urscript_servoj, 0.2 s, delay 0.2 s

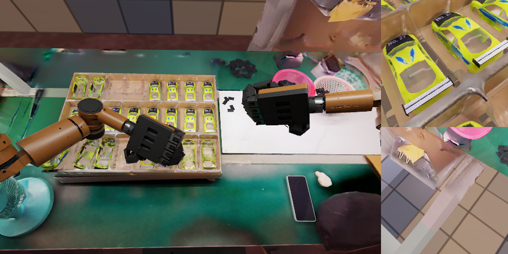R joints 157 -44 27 109 70 -42 109, 538 -251 253, 86 -34 -38, -38 -92 -3, 73, tips -96 -70 152, -119 -144 154, -95 -164 153, -37 -90 44, -19 -109 35. L joints -135 -67 -37 43 -143 -79 -29, 400 103 90, 36 -19 -91, 4 -98 22, 28, tips -93 76 147, -107 125 141, -63 119 143, -37 90 43, -19 109 35. Camera 180 44 776, 41 -4 -91, -3 -100 3
servoj([2.7481, -0.7671, 0.4732, 1.8963, 1.2225, -0.7248, 1.8982]) # right
rq_move(131) # right
set_thumb([-0.096, -0.070, 0.152]) # right
set_index([-0.119, -0.144, 0.154]) # right
set_middle([-0.095, -0.164, 0.153]) # right
set_ring([-0.037, -0.090, 0.044]) # right
set_little([-0.019, -0.109, 0.035]) # right
servoj([-2.3602, -1.1775, -0.6414, 0.7588, -2.4928, -1.3724, -0.5116]) # left
rq_move(208) # left
set_thumb([-0.093, 0.076, 0.147]) # left
set_index([-0.107, 0.125, 0.141]) # left
set_middle([-0.063, 0.119, 0.143]) # left
set_ring([-0.037, 0.090, 0.043]) # left
set_little([-0.019, 0.109, 0.035]) # left

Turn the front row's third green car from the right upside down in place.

rq_move(133) # right
set_thumb([-0.096, -0.070, 0.153]) # right
set_ring([-0.037, -0.090, 0.043]) # right
servoj([-2.3800, -1.1786, -0.6388, 0.7490, -2.4897, -1.3952, -0.5220]) # left
rq_move(211) # left
set_ring([-0.037, 0.091, 0.043]) # left
set_little([-0.019, 0.109, 0.034]) # left
